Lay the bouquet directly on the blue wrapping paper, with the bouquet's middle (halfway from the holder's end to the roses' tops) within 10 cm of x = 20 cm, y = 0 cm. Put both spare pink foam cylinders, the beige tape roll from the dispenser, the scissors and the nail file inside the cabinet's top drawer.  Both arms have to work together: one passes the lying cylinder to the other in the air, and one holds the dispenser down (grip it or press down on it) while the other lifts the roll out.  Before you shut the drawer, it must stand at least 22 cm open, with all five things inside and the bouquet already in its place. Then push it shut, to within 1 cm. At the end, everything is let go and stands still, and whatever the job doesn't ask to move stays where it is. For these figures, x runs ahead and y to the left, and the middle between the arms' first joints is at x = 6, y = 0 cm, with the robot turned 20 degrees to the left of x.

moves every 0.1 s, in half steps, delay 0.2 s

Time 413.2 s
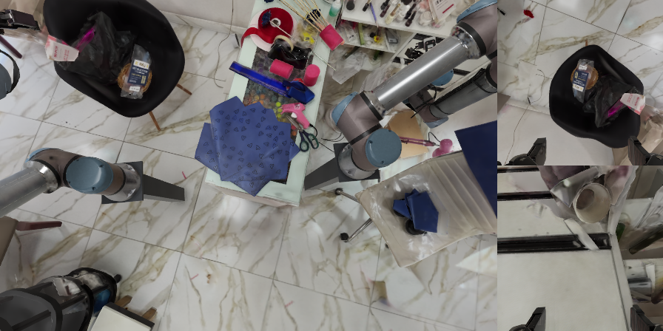C580 R702771439522560577404500528088 L348648371495588548400500491088

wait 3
R500498510
R499498520
R501498530
R498498536
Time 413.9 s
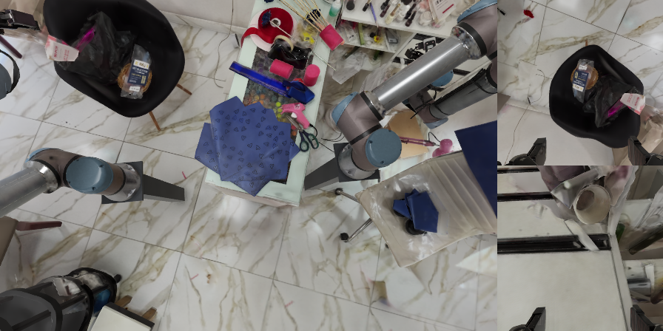C580 R702771439523560577404500528088 L348648371495588548400500491088

R496498540
R496498538
R496500534
R494500532
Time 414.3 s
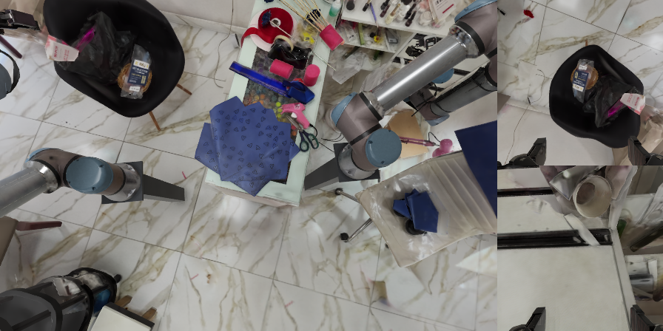C580 R703770443523560577404500528088 L348648371495588548400500491088

R495500528
R495502526
R495502524
R495504522
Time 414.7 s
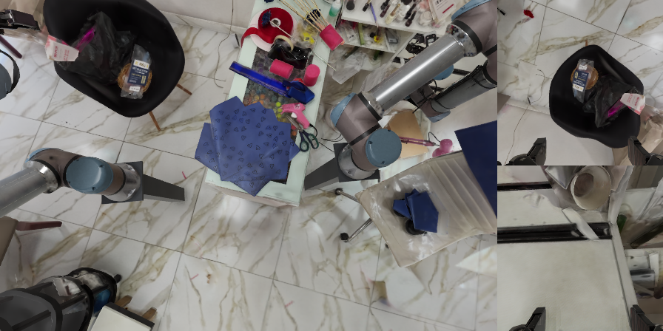C580 R703770446523560577404500528088 L348648371495588548400500491088

R495506520
R495506516
R495506514
R497506514
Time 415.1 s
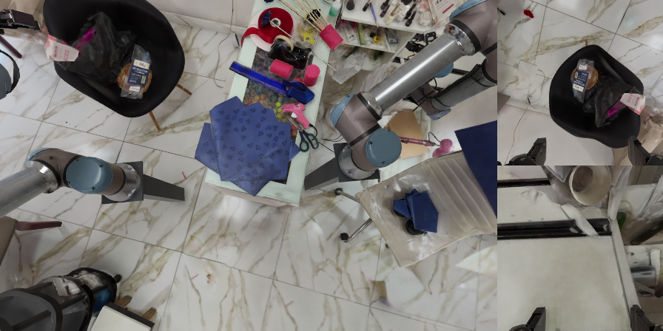C580 R703770448523560577404500528088 L348648371495588548400500491088

R497506512
R496506510
R496506508
R494506508
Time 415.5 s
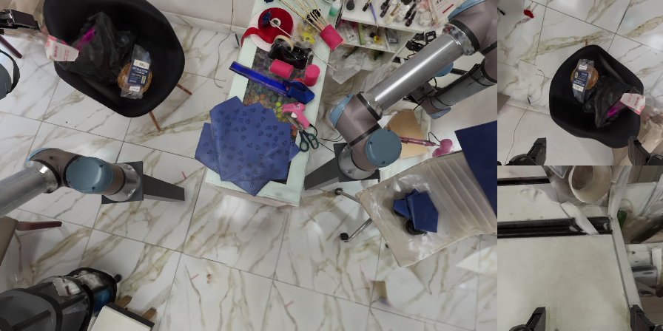C580 R703770449523560577404500528088 L348648371495588548400500491088

R496504506
R498504504
R500502504
R502502502
R504502500
R504502500
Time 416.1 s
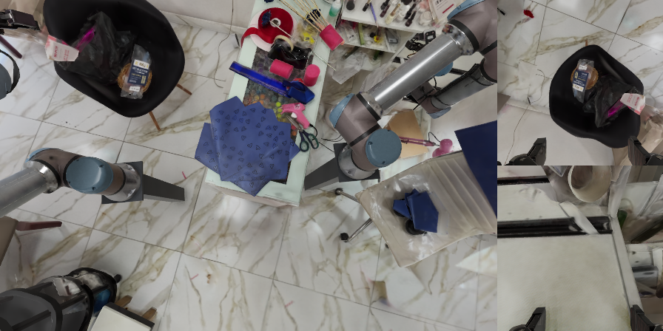C580 R703771450522560577404500528088 L348648371495588548400500491088

R506500498
R508500496
R508500496
R510500496
R512500495
R512500495
R512500495
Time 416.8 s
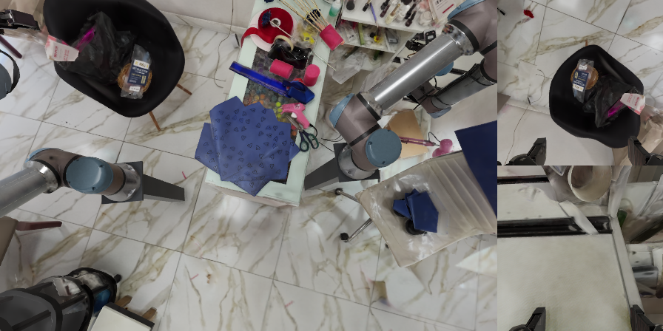C580 R703771450522560577404500527088 L348648371495588548400500491088

R512500495
R512500495
R512500495
R512500495
R512500495
R512500495
R512500495
R512498495
R512498495
R512498495
R512498495
R512498495
R512498495
R512498495
R512498491
R511498488
R511498486
R511498486
R511498486
R511498486
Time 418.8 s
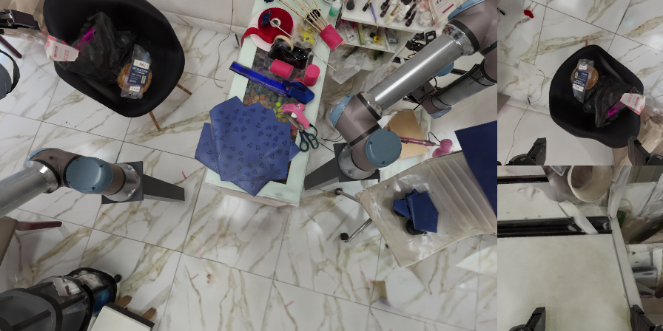C580 R703771450521560577404499527088 L348648371495588548400500491088

R511498484
R511498484
R511498486
R511498486
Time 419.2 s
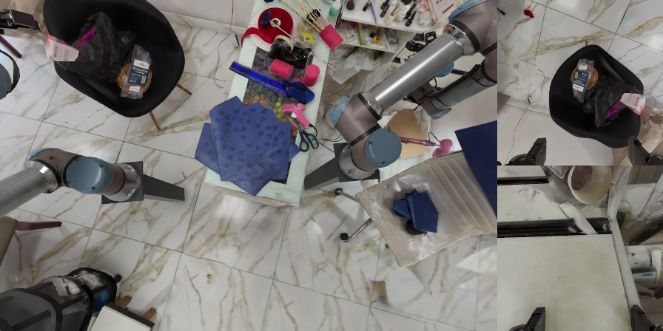C580 R703771449521560577404499527088 L348648371495588548400500491088

R511498486
R511498486
R511498484
R511498486
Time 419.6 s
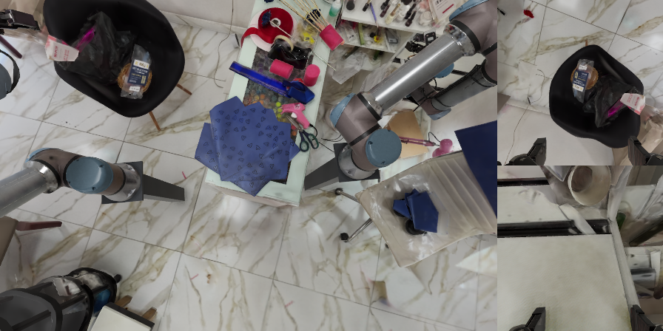C580 R703771448521560577404499527088 L348648371495588548400500491088

R511498488
R510498490
R510498490
R512498493
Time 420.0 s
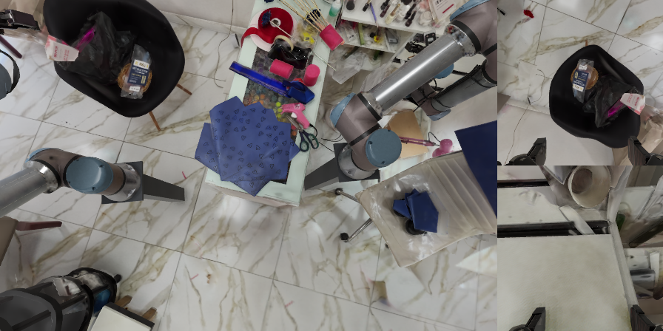C580 R703771447521560577404499527088 L348648371495588548400500491088

R512498493
R512498493
R512498493
R512498493
R512498493
R512498493
R512498493
R512498493
R512498493
R511498486
R509498480
R507498476
R507498474
R507498474
R507498476
R507498476
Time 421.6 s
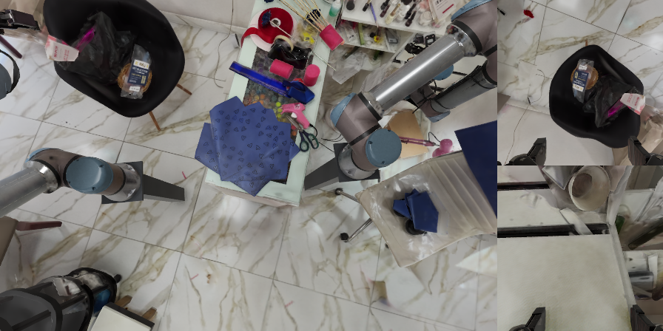C580 R702771445521560577404499527088 L348648371495588548400500491088

R507498478
R509498478
R509498480
R509498482
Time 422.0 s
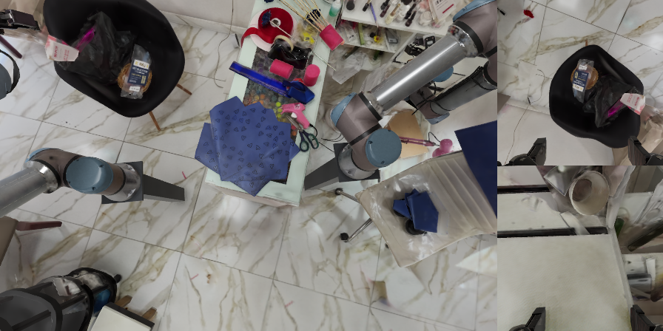C580 R702771443521560577404499527088 L348648371495588548400500491088

R509498482
R509498484
R509498484
R511498486
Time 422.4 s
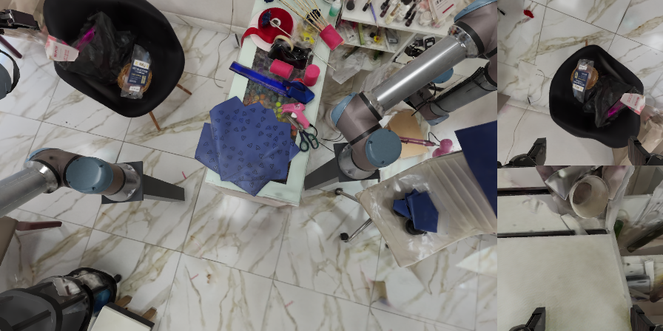C580 R702771442521560577404499527088 L348648371495588548400500491088

R511498486
R511498486
R509498484
R509498484
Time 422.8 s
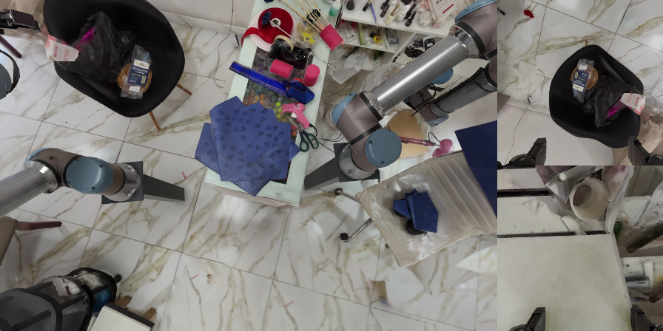C580 R701771441521560577404499527088 L348648371495588548400500491088

R509498484
R509498484
R509498484
R511498486
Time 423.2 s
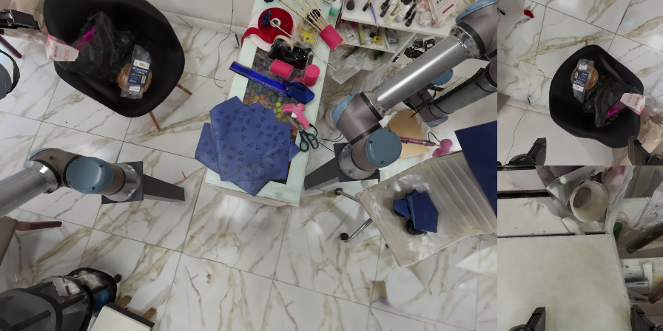C580 R701771440521560577404499527088 L348648371495588548400500491088

R511498488
R510498490
R510498492
R512498493
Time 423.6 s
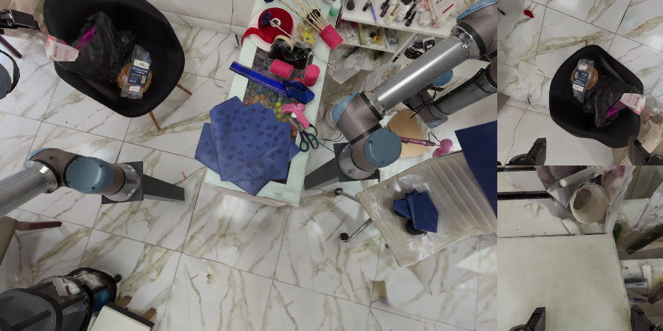C580 R701771439521560577404499527088 L348648371495588548400500491088

R512498493
R512498493
R512498493
R512498493
R512498493
R512498493
R512498493
R512498493
R512498493
R500500490502516498500
R491504488504528498500
R489504487504532496500
R490508498504540496500
R494510508504544496500
R495510518506548496500
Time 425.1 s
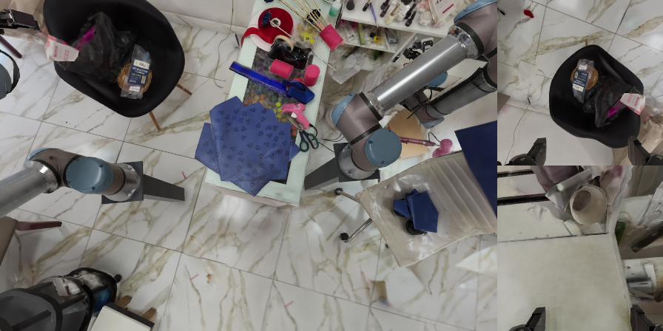C580 R701772438530559575407500537088 L348648371495588548400500491088

R499510524508552496500
R501508520506542496500
R499504514506530498500
R504502506504516498500
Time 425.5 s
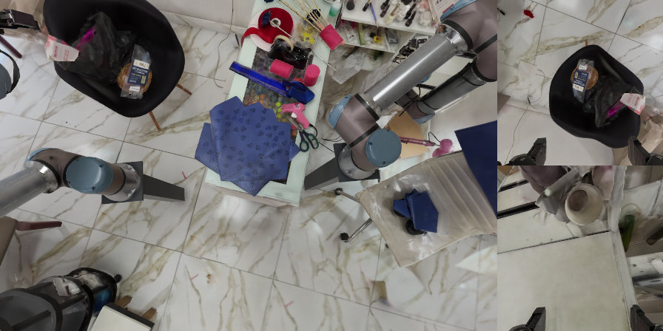C580 R700773440547557568418500557088 L348648371495588548400500491088

R508500502502508500500
R512500499
R516500497
R511500484
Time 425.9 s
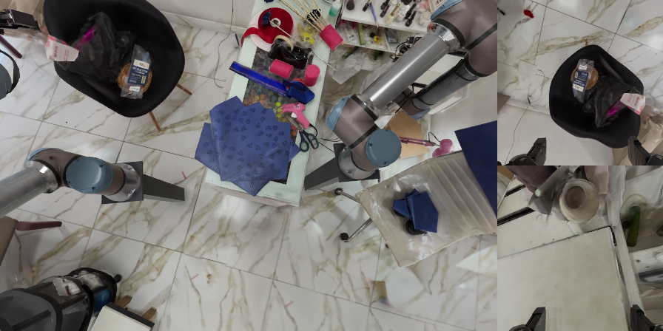C580 R701773441550556566420500561088 L348648371495588548400500491088

R505500472498500502500
R502498462496502502500
R496496456
R496494450494502502500
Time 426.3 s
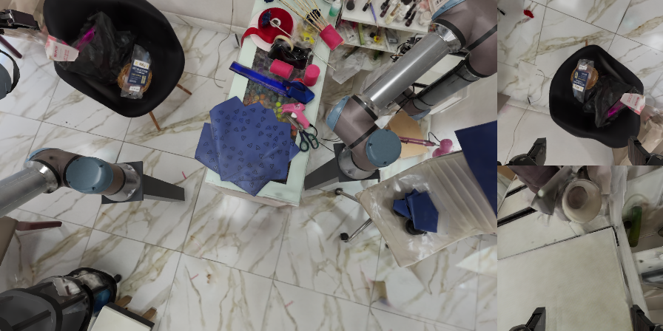C580 R701774439549557566420499560088 L348648371495588548400500491088

R496494448494502504500
R496494448494500504500
R494492448
R494492448496500504500
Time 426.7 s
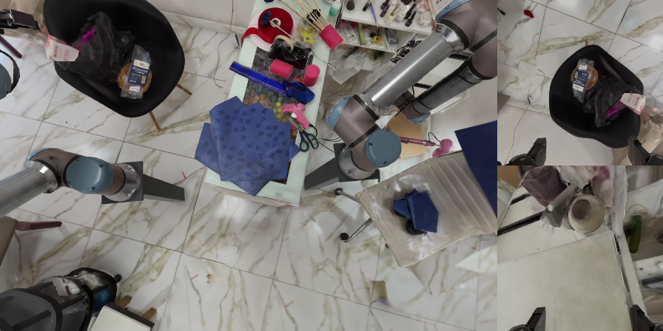C580 R700774433549559564420500560088 L348648371495588548400500491088

R494492448
R496492448496502502500
R496492450496502502500
R496492450494502502500
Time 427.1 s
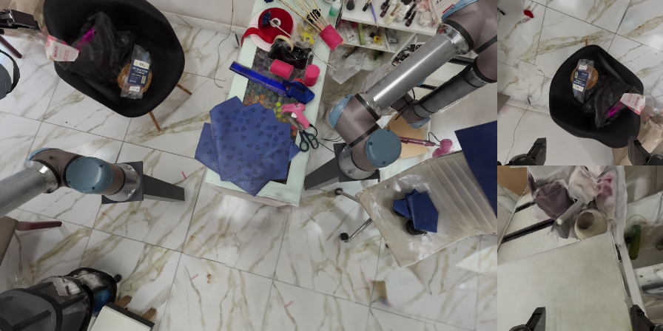C580 R698774428547561563420500560088 L348648371495588548400500491088

R496492450496502504500
R496492448496502504500
R494492448496502504500
R494492448
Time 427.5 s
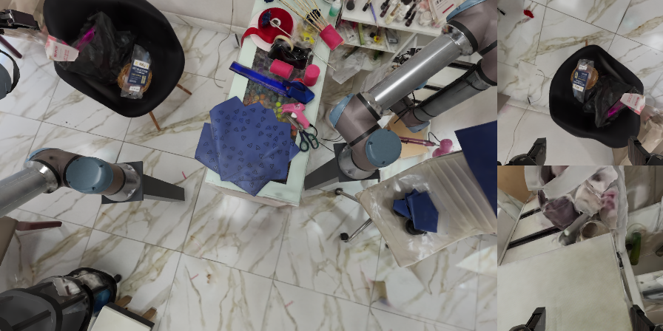C580 R697774422546563562420500560088 L348648371495588548400500491088

R494492448496502502500
R496492448494502502500
R496492448494502502500
R496492450494500502500
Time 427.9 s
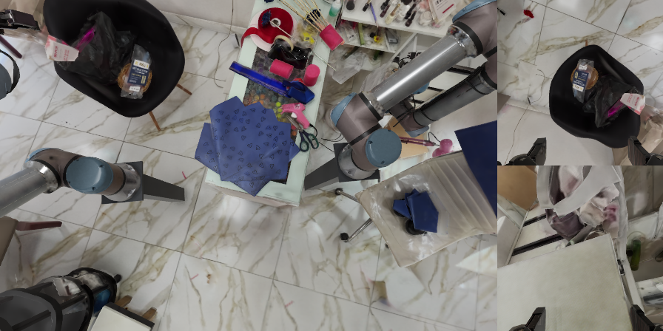C580 R695773416545565560420499561088 L348648371495588548400500491088

R494492448496500504500
R494492448496502504500
R494492448
R494494448496502502500
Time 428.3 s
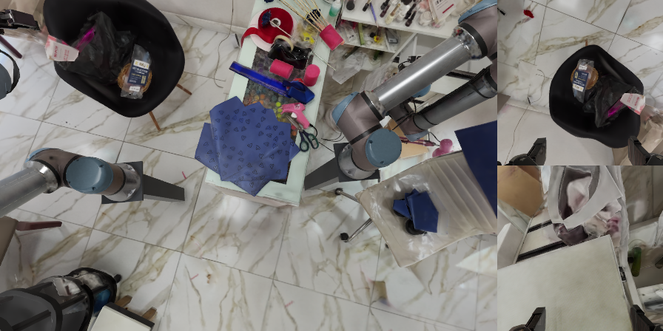C580 R694773411544568559420500560088 L348648371495588548400500491088

R494492450496502502500
R494492450494500502500
R494492450494500502500
R494494450494500502500
